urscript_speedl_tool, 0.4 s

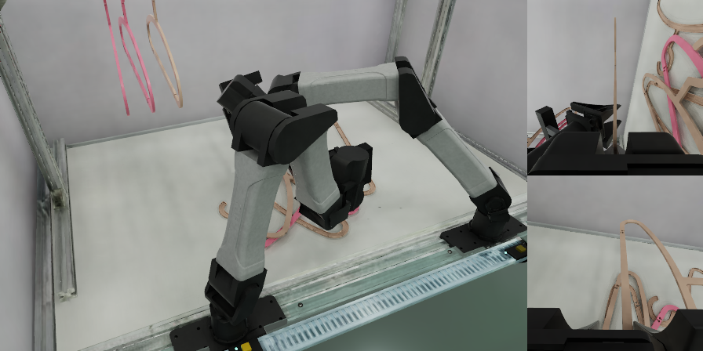R -36 510 876, -26 51 82, 91 -17 39, 48. L 50 497 765, -40 2 92, 12 99 3, 3. Camera 629, 0 58 82, 100 0 0

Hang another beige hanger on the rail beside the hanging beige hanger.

speedl(in_tool([0.009, 0.012, -0.137, 0.00, 0.00, 0.01]), a=5) # right
rq_move(95) # right
speedl(in_tool([0.002, 0.001, 0.001, 0.00, 0.00, -0.01]), a=5) # left
rq_move(255) # left
